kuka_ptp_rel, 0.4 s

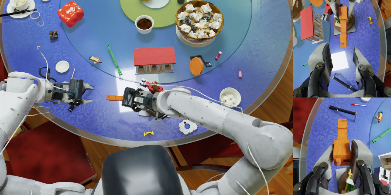R joints -124 71 126 -114 24 -15 -6, 396 72 240, 26 83 -50, 96 -19 18, 26. L joints -77 -59 99 -104 38 -40 62, 384 200 314, 14 -82 -55, -94 7 -33, 38. Camera 58 -22 1139, 36 1 -93, 1 -100 -1

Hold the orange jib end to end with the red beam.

R: PTP_REL {A1 -0.17, A2 1.08, A3 -1.06, A4 -1.06, A5 -12.00, A6 4.62, A7 -3.60}
R: GRIP(0.0)
L: PTP_REL {A1 9.59, A2 7.86, A3 -3.73, A4 -4.33, A5 -0.99, A6 18.48, A7 -2.22}
L: GRIP(39.3)
